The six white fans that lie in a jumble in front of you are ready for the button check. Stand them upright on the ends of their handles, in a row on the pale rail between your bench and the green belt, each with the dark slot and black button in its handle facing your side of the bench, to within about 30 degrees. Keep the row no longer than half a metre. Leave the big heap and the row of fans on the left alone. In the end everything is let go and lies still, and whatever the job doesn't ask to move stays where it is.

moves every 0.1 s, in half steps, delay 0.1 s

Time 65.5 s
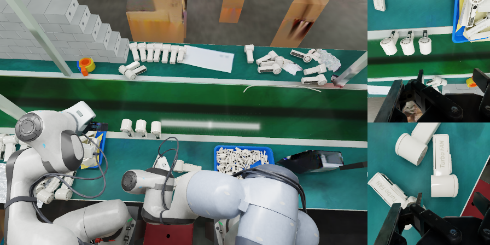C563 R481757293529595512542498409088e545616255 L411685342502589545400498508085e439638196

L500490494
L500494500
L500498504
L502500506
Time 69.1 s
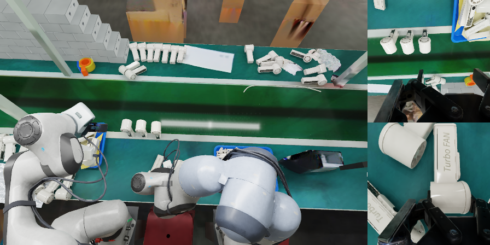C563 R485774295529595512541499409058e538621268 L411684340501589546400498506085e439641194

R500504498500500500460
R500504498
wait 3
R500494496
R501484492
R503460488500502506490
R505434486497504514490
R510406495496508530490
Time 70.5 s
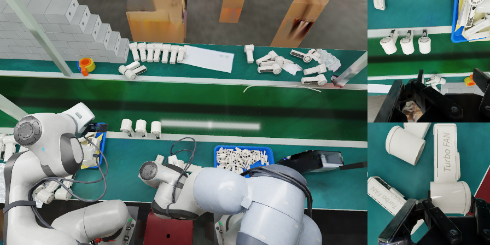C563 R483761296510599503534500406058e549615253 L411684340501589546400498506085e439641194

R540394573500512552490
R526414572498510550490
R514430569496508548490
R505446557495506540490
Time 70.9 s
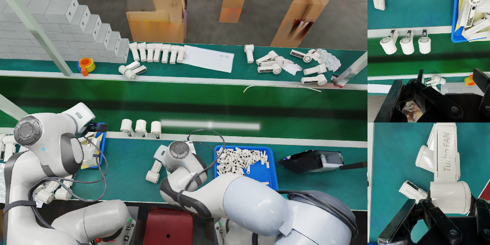C563 R489747310486599503526507404058e562614241 L411684340501589546400498506085e439641194

R497456558495506540490
R491460563495506540490
R485460567495506540490
R480468577495506540490
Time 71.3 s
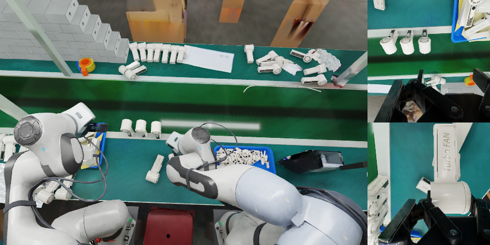C563 R492742321469595502520508402058e567613243 L411684340501589546400498506085e439641194

R475476584493506540490
R471486582493506538490
R467494588491506537490
R463498591493504540490
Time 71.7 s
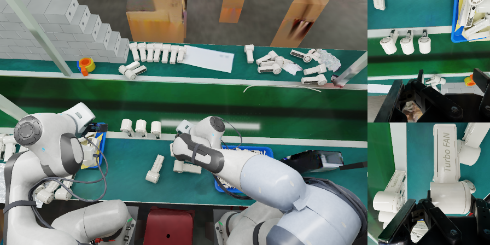C563 R492739332454589502514510401058e567613248 L411684340501589546400498506085e439641194

R463498587493504538490
R460502593495504542490
R458502595494506544490
R461500583495506540490
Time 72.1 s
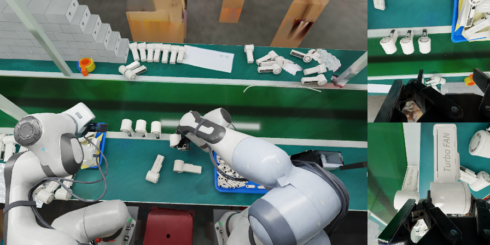C563 R491740346438579501508507401058e560615260 L411684340501589546400497506085e439641194

R465502581497506540490
R466498575499506540490
R466494568499506538490
R471492556501506532490
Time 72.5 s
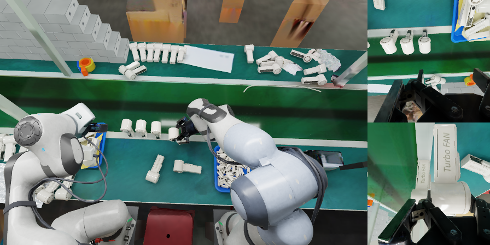C563 R489743355427568500503504400058e554618270 L411684340501589546400497506085e439641194

R472488550501506532490
R472484544501506532490
R475482540503506532490
R477482538504506530490
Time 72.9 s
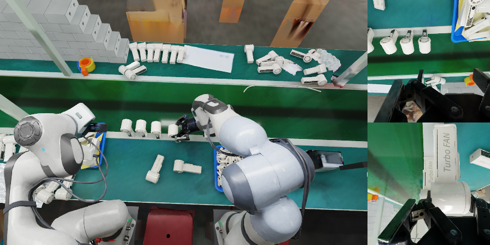C563 R488744361420560501500501400058e550621277 L411684340501589546400497506085e439641194

R479482538504506530490
R477480532506506525490
R479480532506506527490
R479478534506508531490
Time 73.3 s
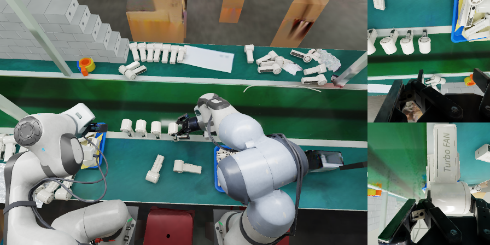C563 R487745363416554501498499400058e549623281 L411684340501589546400497506085e439641194

R479476530506506529490
R482478527506506523490
R482476525507504517490
R478472520509504515490
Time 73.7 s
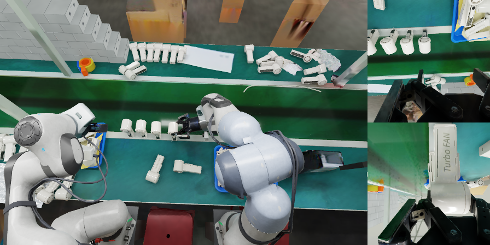C563 R487746365412547502496497400058e548625285 L411684340501589546400497506085e439641194

R478470520509504515490
R478470518509504513490
R483476515507502511490
R489484509504502506490
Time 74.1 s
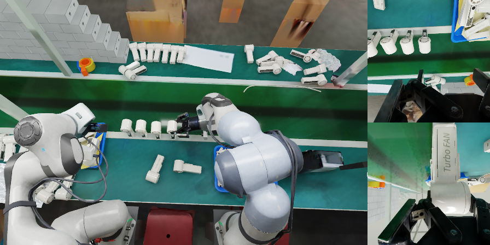C563 R486744366410544504495499400058e548626285 L411684340501589546400497506085e439641194

R494492504
hold
hold
hold
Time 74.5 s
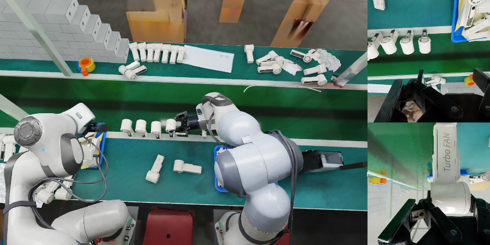C563 R484743367409542505494500400058e548626285 L411684340501589546400497506085e439641194

hold
R502514496
R502528494
R500534494
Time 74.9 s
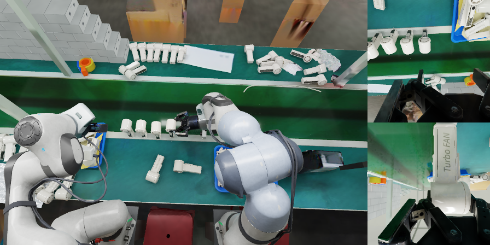C563 R485743368409542506494501400058e548626285 L411684340501589546400497506085e439641194

R500536494
R500526496
R500516498
R500506500
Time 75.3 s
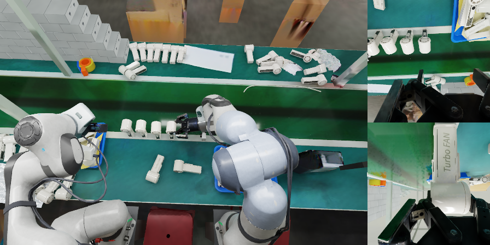C563 R485747367409542506494500400058e547627287 L411684340501589546400497506085e439641194

R500506500
R500506500
R500506500
R500506500500500498517
R500506500500500498517
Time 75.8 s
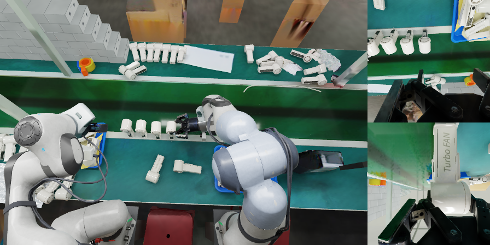C563 R485747367409541506494500400058e547627288 L411684340501589546400497506085e439641194

R500506500500500498517
R500506500500500498514
R500506502
R500504502
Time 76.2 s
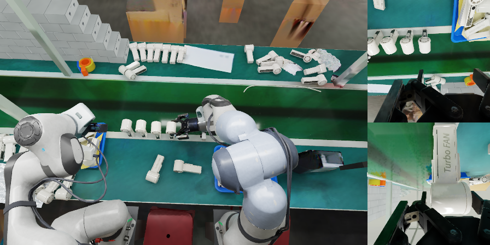C563 R485747367409542505494500400075e547627288 L411684340501589546400497506085e439641194

hold
hold
hold
hold
hold
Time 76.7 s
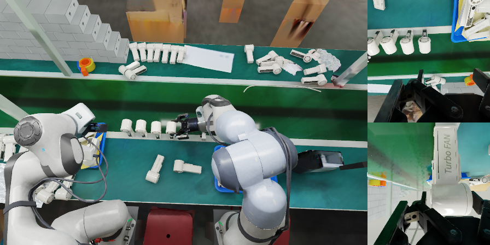C563 R485748367409542505494500400075e547628288 L411684340501589546400497506085e439641194

hold
R510490499500500500510
R520480498500500500510
R536466497500500500510
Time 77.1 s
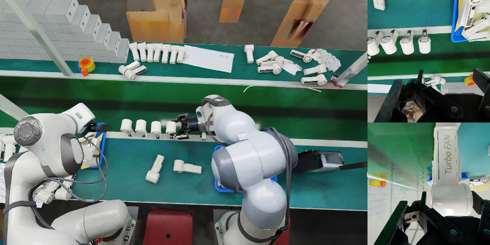C563 R485748367409542506494501400080e547628288 L411684340501589546400497506085e439641194

R553452494
R565436489
R574422480
R569418465500490496500
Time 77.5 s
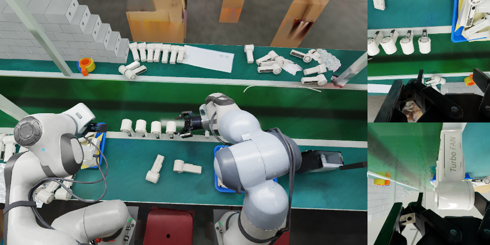C563 R490745370410543508492503400085e549626287 L411684340501589546400497506085e439641194

R562418455501484492500
R543428439505476482500
R528438428510470473500
R509452416515466467500
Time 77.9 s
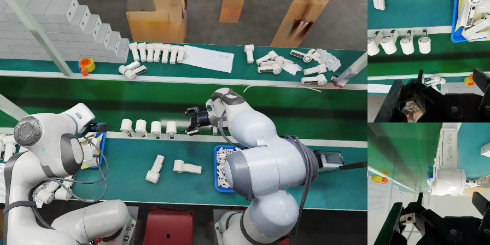C563 R498737368412548503500507400085e554622280 L411684340501589546400497506085e439641194

R493462407517466463500
R476476394519466461500
R469486387519466461500
R479490406512476471500
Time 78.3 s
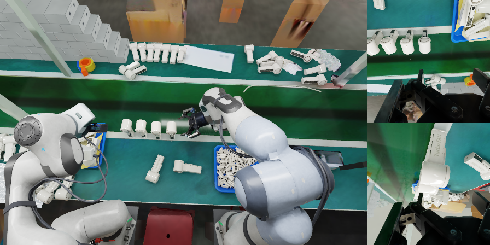C563 R497733361421561496517515403085e557618272 L411684340501589546400497506085e439641194

R479496408512478473500
R481502410512476473500
R485504416512478475500
R477508412512478473500
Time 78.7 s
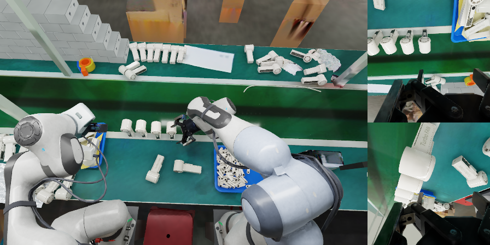C563 R489734348432573491534521408085e559615263 L411684340501589546400497506085e439641194

R473510410514478471500
R475510414514478473500
R471512411514478473500
R471516411514478471500
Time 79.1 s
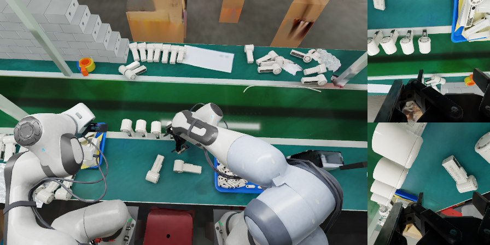C563 R482737338443581489547522415085e559615259 L411684340501589546400497506085e439641194

R475518418514478473500
R474520420516478471500
R474524422518476471500
R479522432516478473500
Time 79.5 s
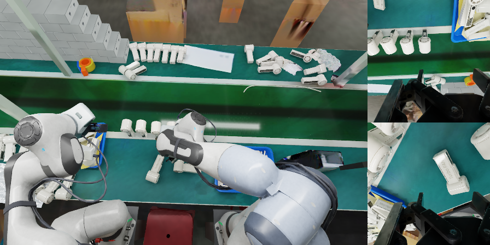C563 R475741328453588489558521422085e557614256 L411684340501589546400497506085e439641194

R477528432518476471500
R475534434519474469500
R482532448516480473500
R480538454518480471500
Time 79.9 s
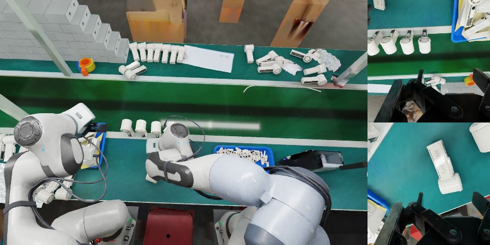C563 R468745316468595492572519433085e554615254 L411684340501589546400497506085e439641194

R485542463518478471500
R488538471516480473500
R486536475516480475500
R487530483516482475500
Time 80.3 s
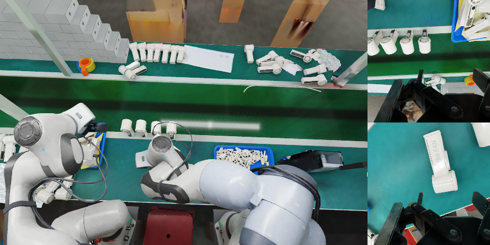C563 R465750309481598497581514444085e550615255 L411684340501589546400497506085e439641194

R487526489514484477500
R491522493512486481500
R496520496512486479500
R500518498512484477500
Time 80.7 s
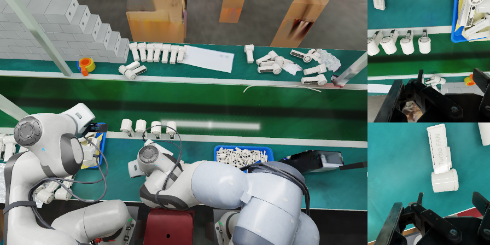C563 R462753306489599502587511451085e547616257 L411684340501589546400497506085e439641194

R502516498514484475500
R502514498514486477500
R504512500514486477500
R506512502514486475500
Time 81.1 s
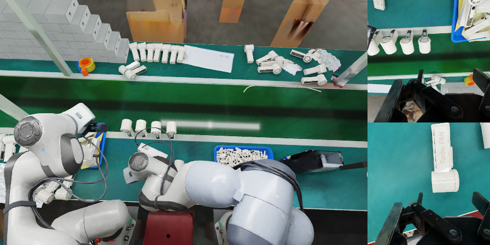C563 R461756304498600508592505461085e543617259 L411684340501589546400497506085e439641194

R509508507512490481500
R509504511509496487500
R511502515507498491500
R515498515507500491500
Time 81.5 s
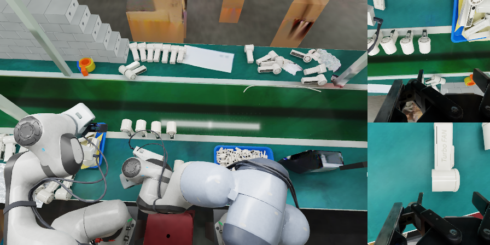C563 R460757303503599511594501466085e541618259 L411684340501589546400497506085e439641194

R515498515507500491500
R515498515507500493500
R511498513504502494500
R507500509
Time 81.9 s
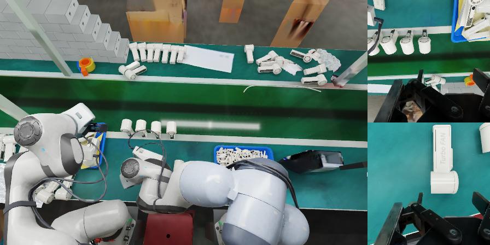C563 R461757304505599512594499466085e541618260 L411684340501589546400497506085e439641194

R505500506
R504500504
hold
hold
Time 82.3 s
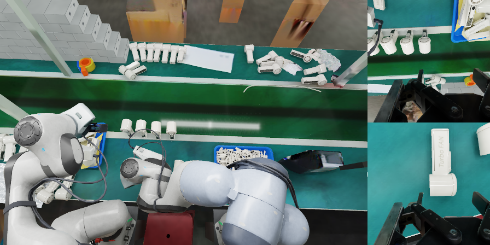C563 R462757305507599513594498466085e541618260 L411684340501589546400497506085e439641194

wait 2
R500526502
R500552506
R499578508
R497594510498500504500
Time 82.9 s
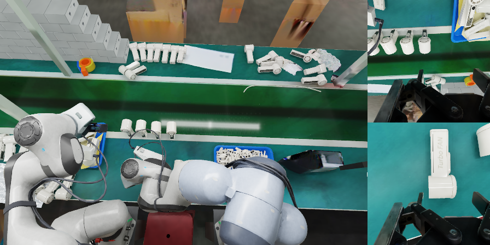C563 R462759305508599514594497466085e540619260 L411684340501589546400497506085e439641194

R495588508
R493576507
R492546505
R490522503
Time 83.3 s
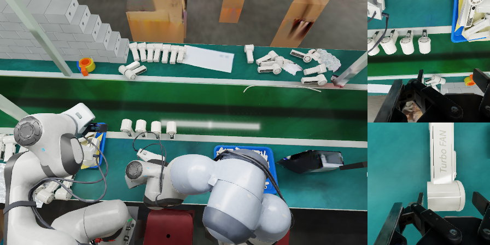C563 R464772306508599513594497466085e532623267 L411684340501589546400497506085e439641194

R490506501
R490498501
R492496501502500506460
R494496500502500506460
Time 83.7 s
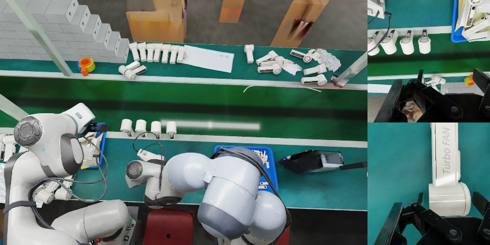C563 R463775307508599512594497466085e530625269 L411684340501589546400497506085e439641194

R494496500502500506460
R496498498500500504460
R498498498500498504460
R500498496500500502460
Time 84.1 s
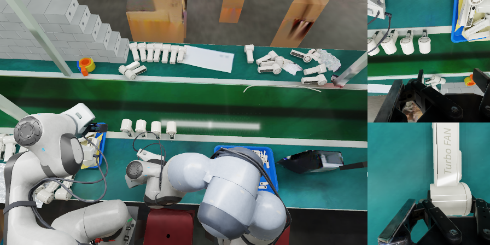C563 R462775307507599513594498466058e530625269 L411684340501589546400497506085e439641194

R502498498500500502460
R502498498
R504498496
R504498496
R504498496
R504488496
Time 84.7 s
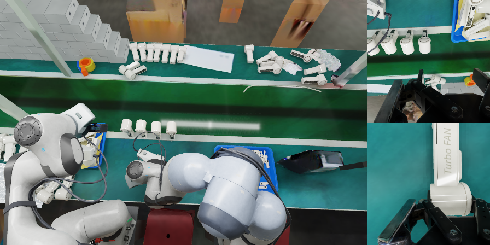C563 R462775307506599513594499466058e530625269 L411684340501589546400497506085e439641194

R504478496
R508456501496504506490
R514434503493508511490
R529412512484516523490
R545398520479522530490
R564394531477526534490
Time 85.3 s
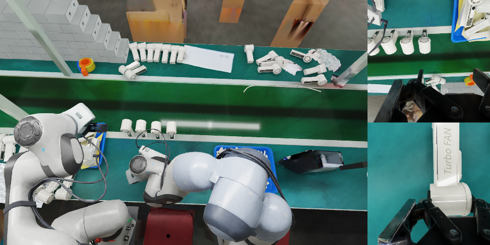C563 R462770309500600508591503460058e535623267 L411684340501589546400497506085e439641194

R577394538479526536490
R587400543479526538490
R589404545479526538490
R583414543479524534490
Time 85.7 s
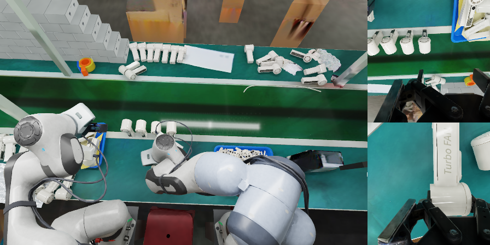C563 R473757318482598498582514445058e548617261 L411684340501589546400497506085e439641194

R571420540479522532490
R554430530479518530490
R546436532479516532490
R541438535479516534490
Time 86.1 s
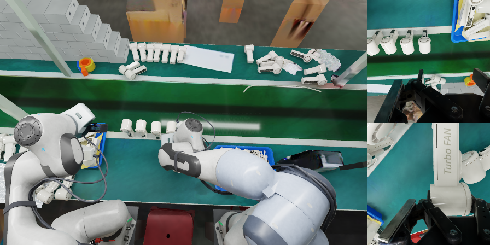C563 R485749326469595493573519434058e556614255 L411684340501589546400497506085e439641194

R535440537481516535490
R531438545481516537490
R526436552481518539490
R516440549485516537490
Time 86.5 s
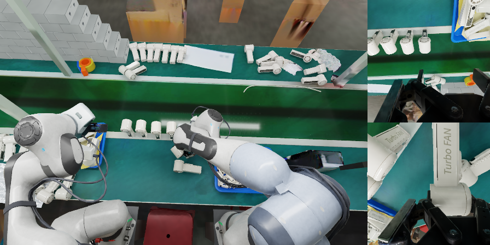C563 R495745333458590489563520425058e560614255 L411684340501589546400497506085e439641194

R515444559485518541490
R515448565483520543490
R503458556485514537490
R503468566483516539490
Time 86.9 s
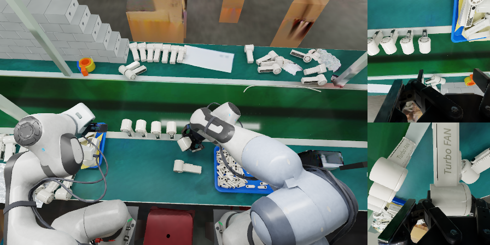C563 R503740340444582487550522416058e563614257 L411684340501589546400497506085e439641194

R498476576483518541490
R493482584480522547490
R495488590478526548490
R489496589478526548490
